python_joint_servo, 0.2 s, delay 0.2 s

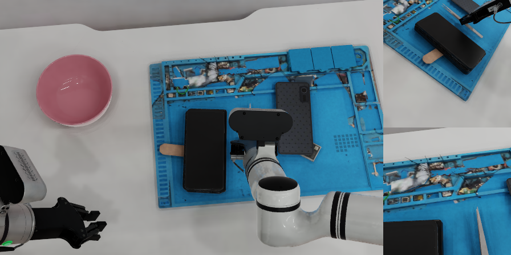R joints 47 109 29 73 14 -65 -86, 407 -129 27, 51 -8 -86, -14 -99 1, 9. L joints -29 -64 -33 -84 53 -41 60, 273 170 118, 5 -61 -79, -83 -47 31, 17. Camera 162 19 939, 30 -4 -95, -12 -99 0
right.servo_j([0.829, 1.903, 0.500, 1.283, 0.238, -1.130, -1.498])
right.gripper.move(0.009)
left.servo_j([-0.509, -1.112, -0.577, -1.473, 0.925, -0.709, 1.050])
left.gripper.move(0.017)

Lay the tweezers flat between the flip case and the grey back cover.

right.servo_j([0.822, 1.916, 0.492, 1.251, 0.227, -1.104, -1.494])
right.gripper.move(0.000)
